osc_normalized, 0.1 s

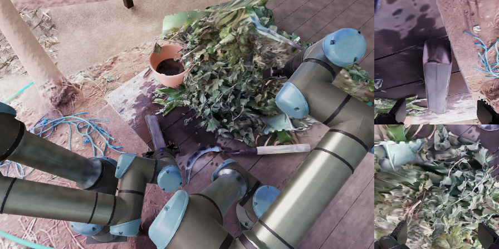R 373 -363 426, 48 0 -88, 0 100 1, 88. L 270 75 133, 65 19 -74, -28 96 0, 87. Camera -106 -32 1031, 47 -2 -88, -6 -100 -1

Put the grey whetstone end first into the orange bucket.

[0.000, 0.000, 0.000, 0.000, 0.000, 0.000, -1.00, 0.056, 0.016, -0.066, 0.003, -0.003, 0.002, -0.99]
